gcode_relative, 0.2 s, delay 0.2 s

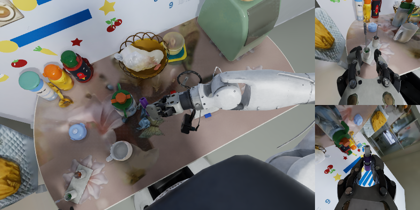R 349 -79 294, 36 84 -41, -56 54 63, 20. L 229 389 103, 92 -34 -21, -34 -94 1, 34. Camera 213 -20 914, 22 -14 -97, -54 -84 0

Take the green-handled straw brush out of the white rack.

T1 G91 G1 X0.0 Y0.0 Z0.0 A0.0 B0.0 C0.0 S0.0
T2 G91 G1 X7.3 Y-1.6 Z-1.9
